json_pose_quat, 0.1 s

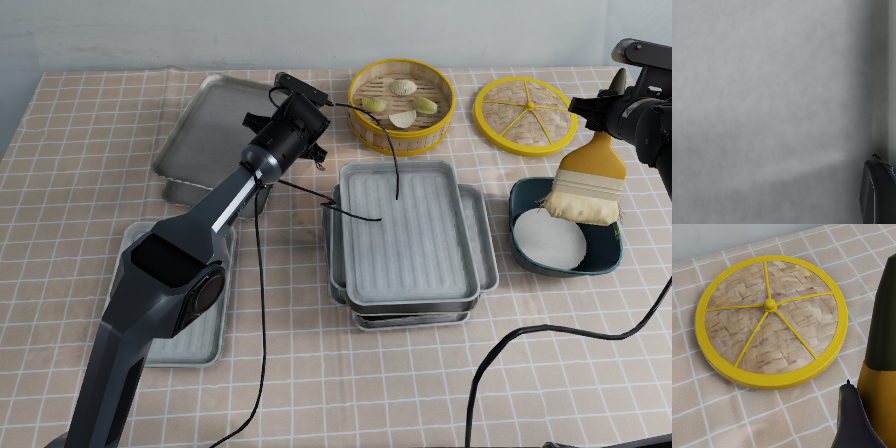R 468 -418 236, 74 -25 -63, -33 -95 0, 31. L 533 87 95, 52 23 -82, -25 -88 -40, 5. Camera -3 -2 727, 50 -1 -86, -2 -100 0
{"right": {"position": [0.468, -0.418, 0.236], "rotation": [0.071, 0.890, -0.150, 0.426], "gripper": 0.031}, "left": {"position": [0.533, 0.087, 0.095], "rotation": [0.168, -0.939, 0.177, -0.243], "gripper": 0.005}}

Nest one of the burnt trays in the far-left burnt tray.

{"right": {"rotation": [0.071, 0.890, -0.149, 0.425], "gripper": 0.000}, "left": {"position": [0.541, 0.101, 0.052], "rotation": [0.167, -0.944, 0.164, -0.233], "gripper": 0.000}}
